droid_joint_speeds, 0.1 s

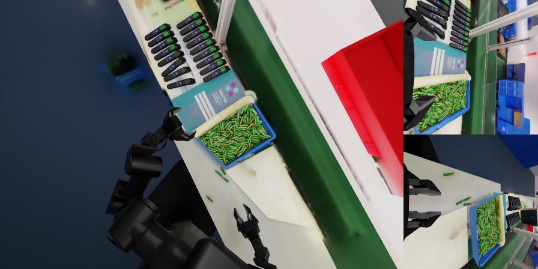R joints 49 -33 7 -147 15 35 43, 194 -110 117, 33 64 -69, 90 -43 3, 37. L joints 23 9 24 -152 -14 69 -51, 359 330 237, 79 -21 -57, -27 -96 -2, 107. Camera 305 219 1215, 4 3 -100, 64 -77 0

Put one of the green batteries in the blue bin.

[-0.26, -0.14, 0.49, 0.15, 0.23, 0.00, 0.09, 0.66, 0.00, 0.00, 0.00, 0.00, 0.00, 0.00, 0.00, 0.00]
